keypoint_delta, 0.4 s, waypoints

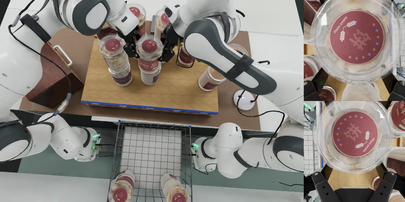R 61 579 391, -37 93 2, 7 1 100, 87. L -34 578 403, 36 93 -4, -9 -1 -100, 88. Camera 970, 4 96 27, 100 -4 0

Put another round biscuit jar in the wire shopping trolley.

R485501499495499499499498508 L514501494505500500501497509
